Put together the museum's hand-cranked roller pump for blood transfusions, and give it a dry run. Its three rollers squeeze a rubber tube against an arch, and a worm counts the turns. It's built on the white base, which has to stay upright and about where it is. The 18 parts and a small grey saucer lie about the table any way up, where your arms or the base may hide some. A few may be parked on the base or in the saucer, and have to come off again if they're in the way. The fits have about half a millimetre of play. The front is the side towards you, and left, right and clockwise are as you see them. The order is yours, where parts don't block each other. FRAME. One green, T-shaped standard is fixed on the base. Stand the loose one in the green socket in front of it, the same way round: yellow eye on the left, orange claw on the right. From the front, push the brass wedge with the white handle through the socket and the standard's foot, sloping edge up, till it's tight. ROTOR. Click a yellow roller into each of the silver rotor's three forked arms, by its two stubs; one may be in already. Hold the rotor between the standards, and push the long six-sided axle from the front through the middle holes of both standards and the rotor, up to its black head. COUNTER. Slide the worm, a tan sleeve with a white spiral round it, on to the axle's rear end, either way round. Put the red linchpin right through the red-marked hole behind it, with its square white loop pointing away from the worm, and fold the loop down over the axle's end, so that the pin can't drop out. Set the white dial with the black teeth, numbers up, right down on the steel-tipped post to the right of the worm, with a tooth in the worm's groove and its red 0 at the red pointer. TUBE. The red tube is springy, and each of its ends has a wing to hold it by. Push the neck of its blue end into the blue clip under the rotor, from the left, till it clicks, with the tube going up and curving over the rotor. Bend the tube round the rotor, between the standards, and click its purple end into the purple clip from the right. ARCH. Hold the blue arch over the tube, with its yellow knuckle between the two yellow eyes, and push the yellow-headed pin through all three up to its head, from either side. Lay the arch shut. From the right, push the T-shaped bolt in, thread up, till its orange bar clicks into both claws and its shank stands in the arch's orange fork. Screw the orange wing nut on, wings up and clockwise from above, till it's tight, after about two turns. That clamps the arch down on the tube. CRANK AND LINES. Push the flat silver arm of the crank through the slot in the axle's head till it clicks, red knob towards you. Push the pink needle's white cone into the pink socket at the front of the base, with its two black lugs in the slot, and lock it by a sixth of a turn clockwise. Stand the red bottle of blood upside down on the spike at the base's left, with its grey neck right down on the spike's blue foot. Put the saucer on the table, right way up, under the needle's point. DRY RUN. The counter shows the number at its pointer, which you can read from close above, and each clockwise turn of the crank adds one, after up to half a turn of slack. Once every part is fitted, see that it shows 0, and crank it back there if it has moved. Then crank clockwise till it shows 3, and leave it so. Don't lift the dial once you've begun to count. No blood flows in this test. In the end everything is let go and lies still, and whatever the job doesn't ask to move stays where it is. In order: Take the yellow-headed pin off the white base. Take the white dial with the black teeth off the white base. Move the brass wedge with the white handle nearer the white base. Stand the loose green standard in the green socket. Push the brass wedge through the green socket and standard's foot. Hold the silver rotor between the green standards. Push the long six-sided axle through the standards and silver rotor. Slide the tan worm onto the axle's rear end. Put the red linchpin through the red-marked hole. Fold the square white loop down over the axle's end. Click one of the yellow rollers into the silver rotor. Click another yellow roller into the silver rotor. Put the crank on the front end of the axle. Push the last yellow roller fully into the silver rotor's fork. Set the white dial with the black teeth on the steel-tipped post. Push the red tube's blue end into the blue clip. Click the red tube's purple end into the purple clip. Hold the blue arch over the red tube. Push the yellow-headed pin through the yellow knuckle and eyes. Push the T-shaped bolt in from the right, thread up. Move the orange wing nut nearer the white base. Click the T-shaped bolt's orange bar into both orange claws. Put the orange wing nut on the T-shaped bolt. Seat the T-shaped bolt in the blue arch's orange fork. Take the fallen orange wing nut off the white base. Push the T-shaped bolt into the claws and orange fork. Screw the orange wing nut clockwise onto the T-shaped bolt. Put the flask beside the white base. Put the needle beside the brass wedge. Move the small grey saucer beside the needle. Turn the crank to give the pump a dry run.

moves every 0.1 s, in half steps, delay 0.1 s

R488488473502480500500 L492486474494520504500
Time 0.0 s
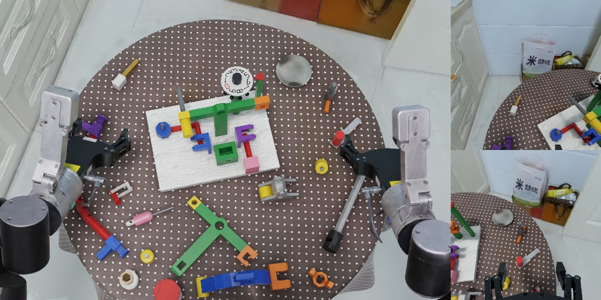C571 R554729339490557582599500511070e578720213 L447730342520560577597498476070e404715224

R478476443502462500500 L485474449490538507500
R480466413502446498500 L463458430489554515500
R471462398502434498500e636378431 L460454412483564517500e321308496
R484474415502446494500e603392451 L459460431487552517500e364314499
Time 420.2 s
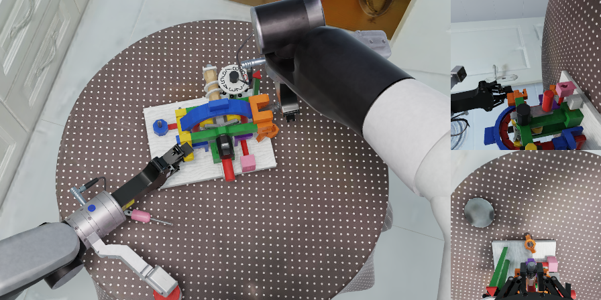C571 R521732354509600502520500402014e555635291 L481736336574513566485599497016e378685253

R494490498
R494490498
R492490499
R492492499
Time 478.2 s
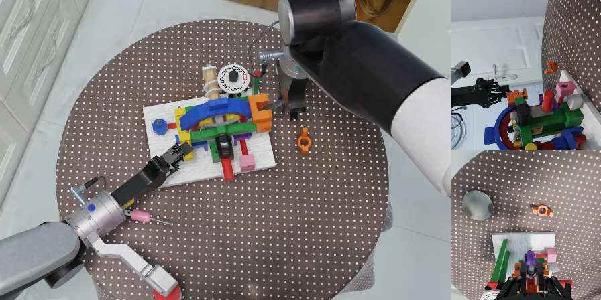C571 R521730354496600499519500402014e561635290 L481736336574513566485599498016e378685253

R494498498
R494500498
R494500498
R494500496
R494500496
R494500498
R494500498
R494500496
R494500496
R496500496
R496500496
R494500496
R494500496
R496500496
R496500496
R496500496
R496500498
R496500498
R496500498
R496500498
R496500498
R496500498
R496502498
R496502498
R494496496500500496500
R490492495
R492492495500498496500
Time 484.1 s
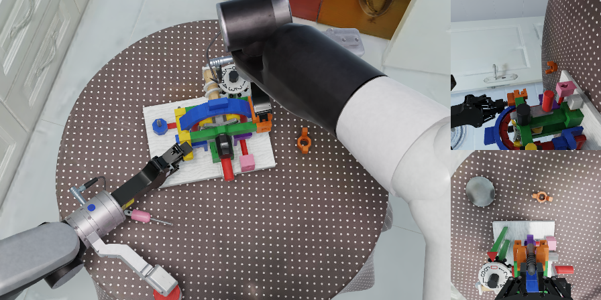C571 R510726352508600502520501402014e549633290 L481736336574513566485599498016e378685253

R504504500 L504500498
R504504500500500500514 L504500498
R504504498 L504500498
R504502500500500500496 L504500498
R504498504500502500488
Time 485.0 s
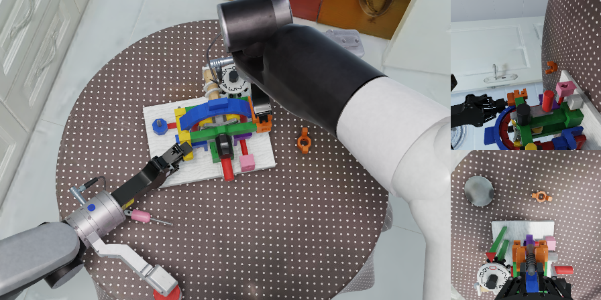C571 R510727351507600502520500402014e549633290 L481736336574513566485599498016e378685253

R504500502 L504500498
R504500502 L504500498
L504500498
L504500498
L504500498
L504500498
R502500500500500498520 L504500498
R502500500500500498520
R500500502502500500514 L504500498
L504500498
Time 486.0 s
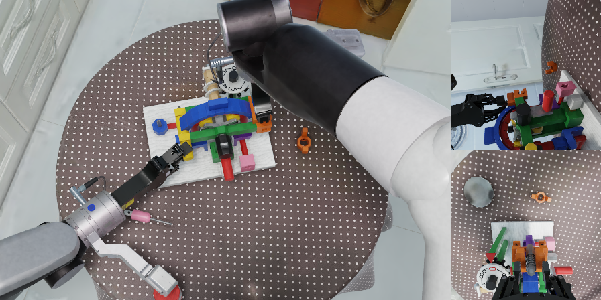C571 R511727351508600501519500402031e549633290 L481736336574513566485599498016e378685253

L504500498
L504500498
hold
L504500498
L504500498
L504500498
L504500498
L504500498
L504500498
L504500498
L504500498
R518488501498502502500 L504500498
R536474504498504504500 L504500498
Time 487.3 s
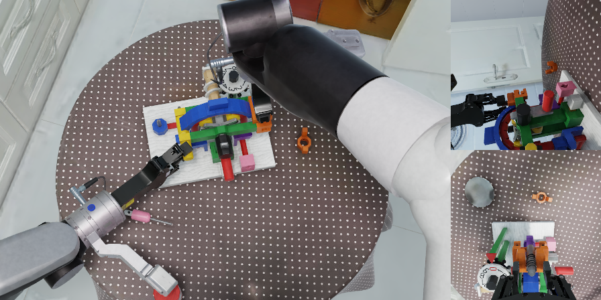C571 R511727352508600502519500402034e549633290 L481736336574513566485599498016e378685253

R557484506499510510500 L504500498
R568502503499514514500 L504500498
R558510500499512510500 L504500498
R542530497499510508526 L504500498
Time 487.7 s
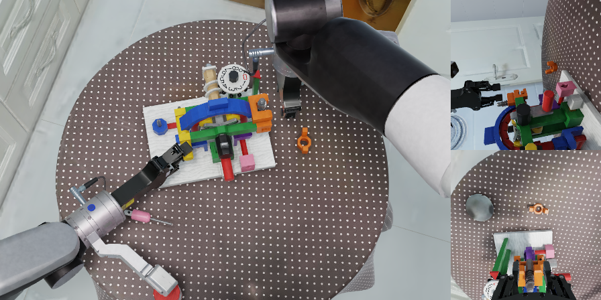C571 R522725353501600501512501401034e560631289 L481736336574513566485599498016e378685253

R534554494499510510526 L504500498
R529552488497508508518 L504500498
R523556486496506506500 L504500498
R517564489497506508500 L504500498
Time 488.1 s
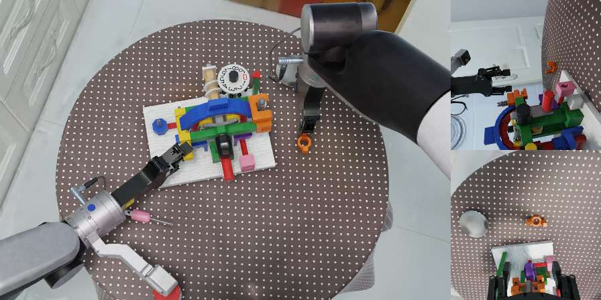C571 R528733352495600501506501400059e568635289 L481736336574513566485599498016e378685253

R517568485496506506500 L504500498
R511544489 L504500498
R507534491498502504500e518530501 L504500498
R508534493498504504500e518532499 L504500498
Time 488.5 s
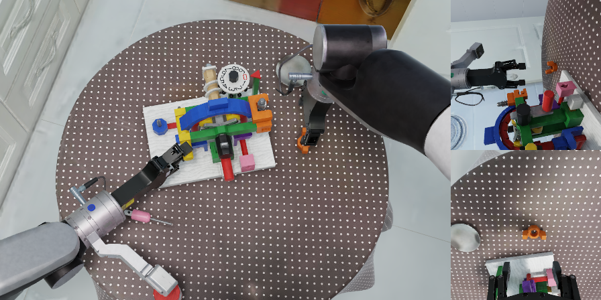C571 R531743351492600501503501400060e571640289 L481736336574513566485599498016e378685253

R509538491496506504500 L504500498
R508530493 L504500498
R506522496 L504500498
R504518496500502502500 L504500498
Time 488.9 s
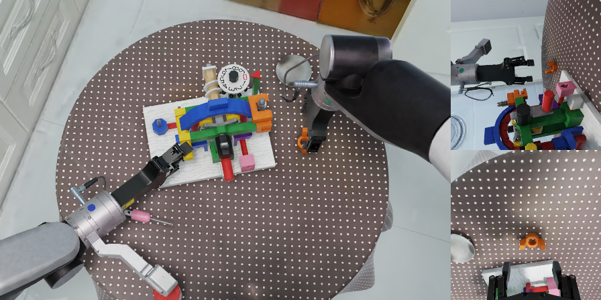C571 R532749350490599500501500400060e574645289 L481736336574513566485599498016e378685253

R506518498 L504500498
R506518496 L504500498
R504518496498500502500
R504516498 L504500498
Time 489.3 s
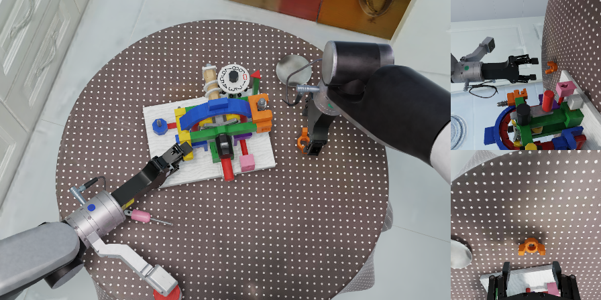C571 R533752349489599500500500400060e574646289 L481736336574513566485599498016e378685253

R504510498 L504500498
R500504498 L504500498
L504500498
L504500498
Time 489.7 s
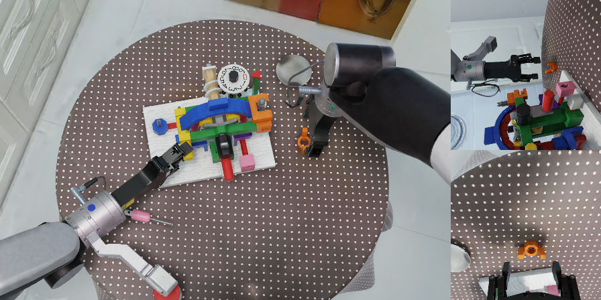C571 R533753349488599500500500400060e574648289 L481736336574513566485599498016e378685253

L504500498
L504500498
L504500498
hold
R500514498 L504500498
R498524498 L504500498
R498528496 L504500498
R498522498 L504500498
R498516498 L504500498
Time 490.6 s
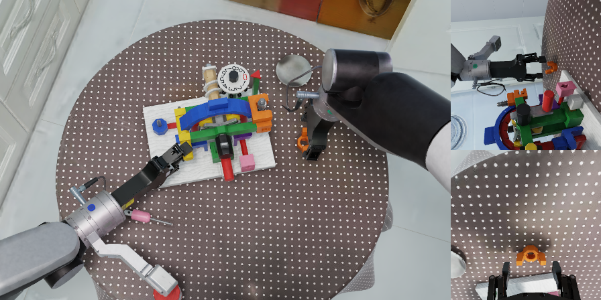C571 R533756349488599500500500400060e574650289 L481736336574513566485599498016e378685253

R498514500 L504500498
R498516500 L504500498
R498516500 L504500498
R498514498 L504500498
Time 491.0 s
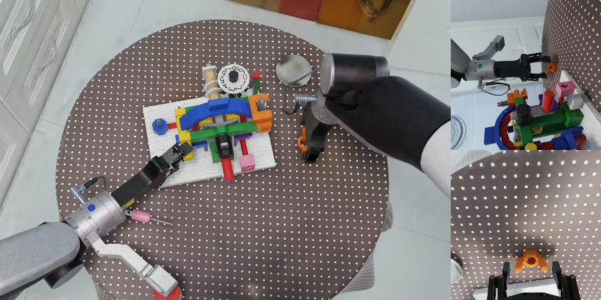C571 R533760349488599500500500400060e573652290 L481736336574513566485599498016e378685253

R500506500500500500460 L504500498
R500502500500500500460 L504500498
R500500500500500500460 L504500498
R500500500500500500460 L504500498
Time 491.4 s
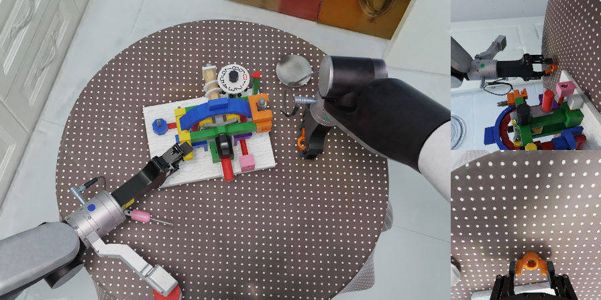C571 R533761349488599500500500400043e573653290 L481736336574513566485599498016e378685253

R500500500500500500460 L504500498
R500500500500500500460 L504500498
L504500498
L504500498
L504500498
L504500498
L504500498
L504500498
L504500498
L504500498
R498462500500498500490 L504500498
R496422500502496498490 L504500498
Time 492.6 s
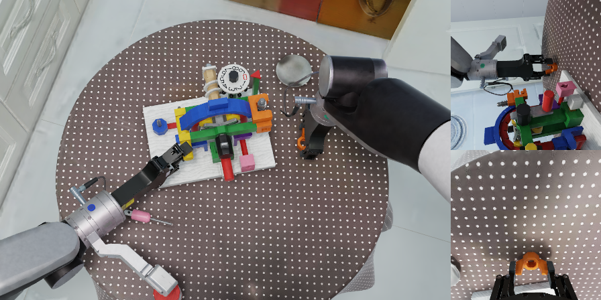C571 R532760348488599499500499400043e573651290 L481736336574513566485599498016e378685253

R495396508504494498490 L504500498
R491392509502492500490 L504500498
R487392511502490500490 L504500498
R485390515502490500490 L504500498
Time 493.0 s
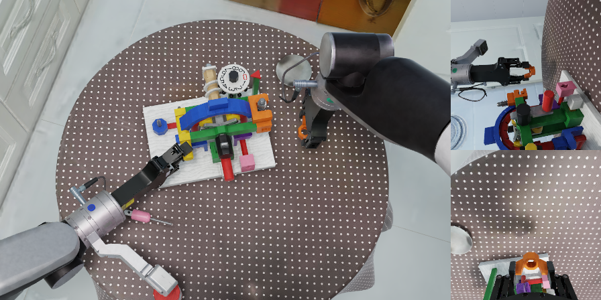C571 R531745348489599499504499400043e575642288 L481736336574513566485599498016e378685253

R483388515502488500490 L504500498
R481388515504488500490 L504500498
R479394515504490500490 L504500498
R477400514502490500490 L504500498
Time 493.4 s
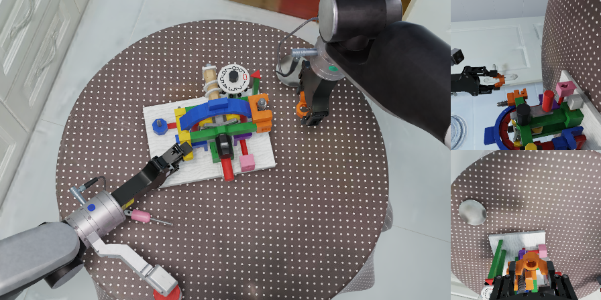C571 R528721350489599498512499401043e572631286 L481736336574513566485599498016e378685253

R459434511502488500490e456464499 L504500498
R442464508502488498490e444476504 L504500498
R442488502502490494490 L504500498
R448496501502494496490 L504500498
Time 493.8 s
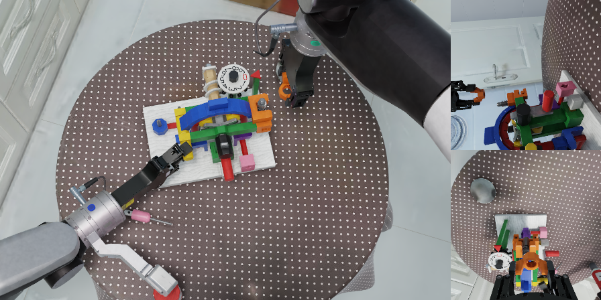C571 R519710352490599498520500402043e565625286 L481736336574513566485599498016e378685253

R458500499500494498490 L504500498
R474502498 L504500498
R488512499 L504500498
R494518498 L504500498
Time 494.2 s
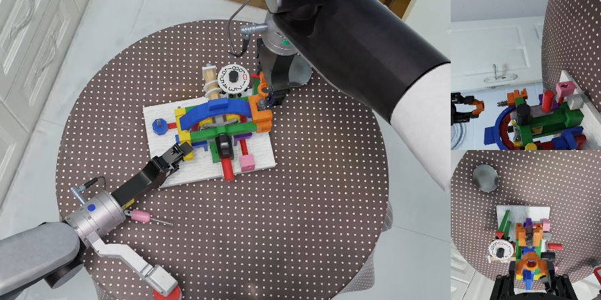C571 R512710352491600498523500403043e559626287 L481736336574513566485599498016e378685253

R494518498 L504500498
R496516498 L504500498
R498516500 L504500498
R500516500 L504500498
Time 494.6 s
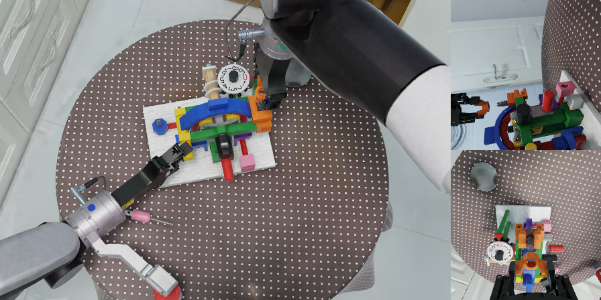C571 R511713352491600498523500403043e558627288 L481736336574513566485599498016e378685253

R502516500 L504500498
R502512500 L504500498
R502508498 L504500498
L504500498
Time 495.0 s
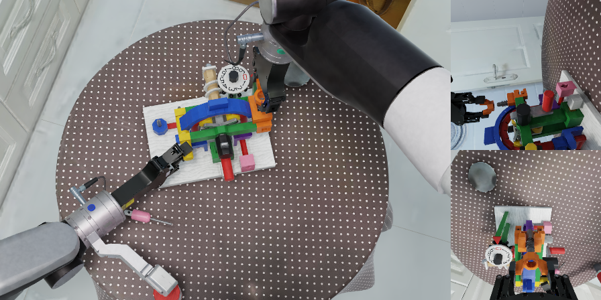C571 R511716352491600498523500403043e558629289 L481736336574513566485599498016e378685253

L504500498
L504500498
L504500498
L504500498
L504500498
L504500498
R500502502 L504500498
R500506502 L504500498
R500508502 L504500498
R498510500 L504500498
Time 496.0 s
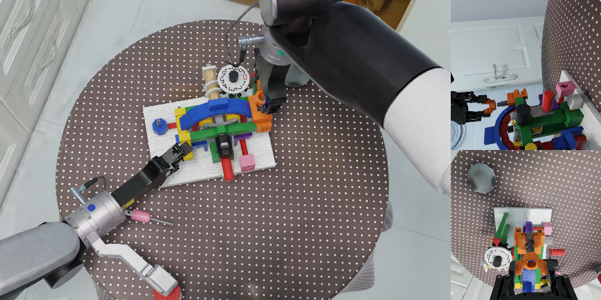C571 R512717352491600498523500403043e558629289 L481736336574513566485599498016e378685253

R498510500 L504500498
R498510500 L504500498
R498510500 L504500498
R498508500 L504500498
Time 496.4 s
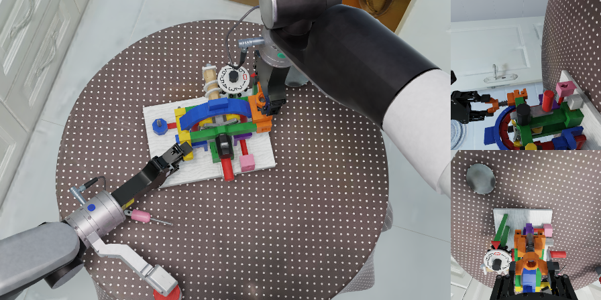C571 R512719352491600498523500403043e558630289 L481736336574513566485599498016e378685253

R498508500 L504500498
R498506500 L504500498
R498506500 L504500498
R498506500 L504500498
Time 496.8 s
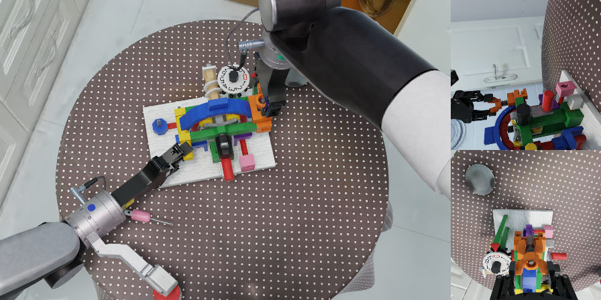C571 R512720352491600498523500403043e558631289 L481736336574513566485599498016e378685253

R498506500 L504500498
R498504500 L504500498
R498504500 L504500498
R498504500 L504500498
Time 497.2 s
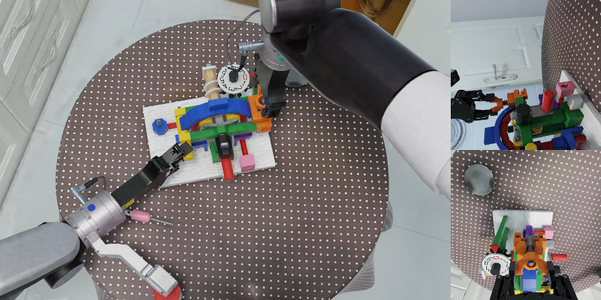C571 R512721352491600498523500403043e558631289 L481736336574513566485599498016e378685253

R500500500 L504500498
L504500498
R500498500 L504500498
L504500498
R500500498500508502490 L504500498
R498500498500514502490 L504500498
R498500498500518502490 L504500498
R498500498500522502490 L504500498
R500500498500524500490 L504500498
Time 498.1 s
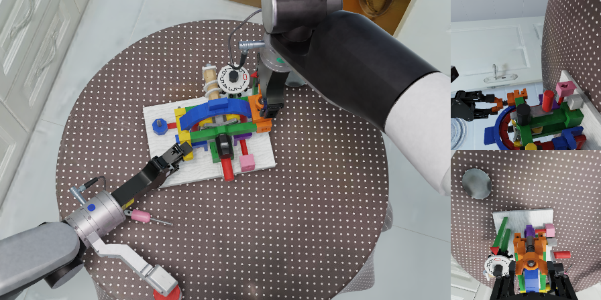C571 R512721352490600499514500401043e559631289 L481736336574513566485599498016e378685253

R498500498500522500490 L504500498
R496500498500522500490 L504500498
R498500498500522500490e512510501 L504500498
R498500498500522502490e514510501 L504500498
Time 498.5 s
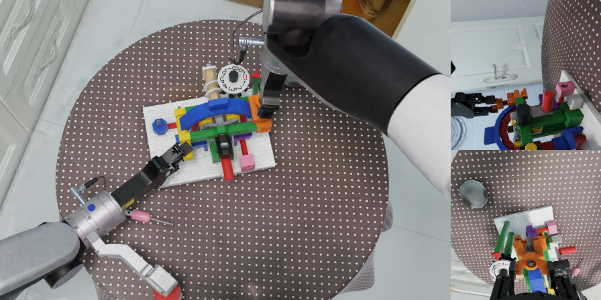C571 R512721352491600501494501400043e561631289 L481736336574513566485599498016e378685253

R496502498500524504490 L504500498
R498500498500524500490 L504500498
R498500498500522500490 L504500498
R496500498500522502490 L504500498
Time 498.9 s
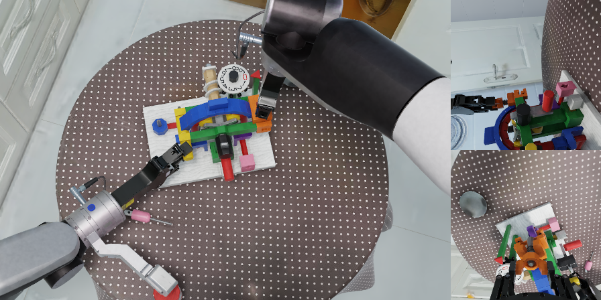C571 R512721352491600504477501403043e563632289 L481736336574513566485599498016e378685253

R496500498500522502490 L504500498
R496502498498522502490 L504500498
R496502498498522502490 L504500498
R498500498500524500490 L504500498
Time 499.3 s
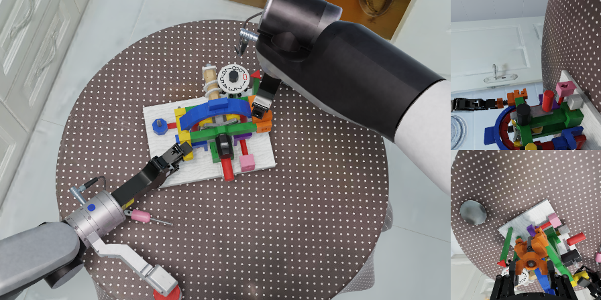C571 R512721352491599505461501408043e564633289 L481736336574513566485599498016e378685253

R498500498500524500490e498496498 L504500498
R496502496500522502490e496492498 L504500498
R502500500500522498490 L504500498
R500500498500522500490 L504500498
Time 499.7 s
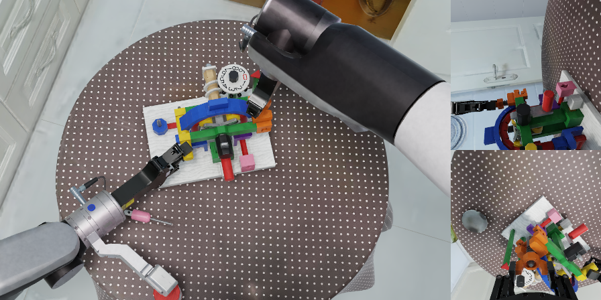C571 R512721352492599507445501416043e564634289 L481736336574513566485599498016e378685253

R496502498500524502490 L504500498
R496502496498522502490e492486499 L504500498
R500500498500522500490 L504500498
R502500500502522498490 L504500498
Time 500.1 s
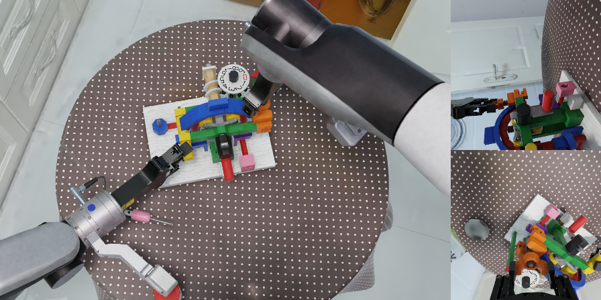C571 R512721352493599508432501427043e565634289 L481736336574513566485599498016e378685253

R498500498500522500490e482476495 L504500498
R500500500500522500490e474466494
R504500502500522496490
R500500500500522498490
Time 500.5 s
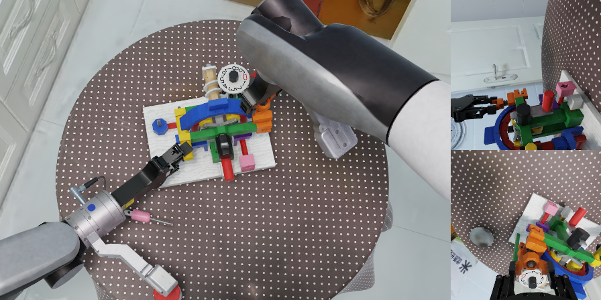C571 R512721352494599509420500440043e562630288 L481736336574513566485599498016e378685253

R498500500502522498490
R500500500502522498490
R500500500500522498490
R500500500500522500490e502506502
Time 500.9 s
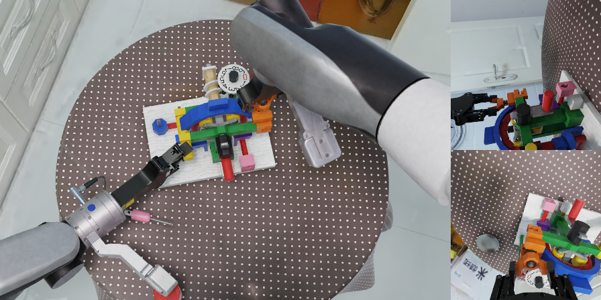C571 R512722351496599510411501455043e559626288 L481736336574513566485599498016e378685253

R500500502502522500490e510512503
R494502498500520502490
R496500498500518500490
R498500500500508500490e506510504
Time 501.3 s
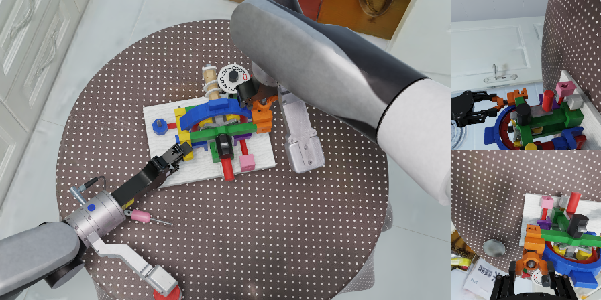C571 R512722352498599511405501469043e559627288 L481736336574513566485599498016e378685253

Re510512503
R496502498
hold
hold
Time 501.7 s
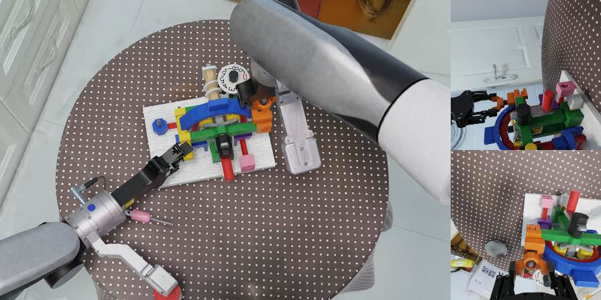C571 R512722352498599511404502471043e559628288 L481736336574513566485599498016e378685253

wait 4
R496500500500508500490
R496502500500514498490
R498500502502520496490
R498500502502524498490e508516505
R500502500502526498490e516522507
